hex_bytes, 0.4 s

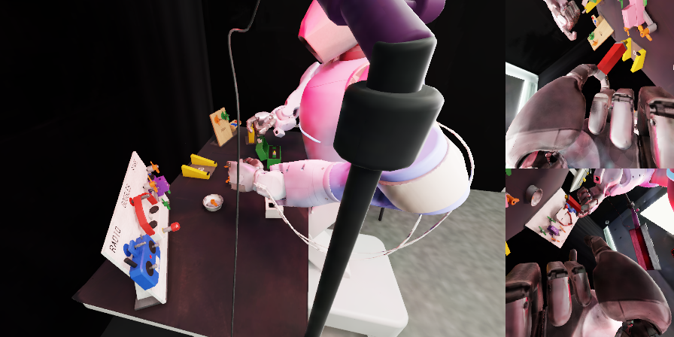R 13 391 874, -28 24 -93, 95 -5 -30, 29, tips -52 -69 199, -48 -106 199, -28 -75 101, -8 -76 93, 11 -84 84. L -42 412 658, -7 31 95, -96 25 -15, 14, tips -44 84 192, -44 106 191, -28 79 96, -7 80 91, 13 87 82. Camera 597, 0 55 83, 100 0 0

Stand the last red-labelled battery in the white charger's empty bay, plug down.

8828967737A89296CDA948008008008008008008008008008008008008008008008A97877A97ED9168E4EE0800800800800800800800800800800800800800800800
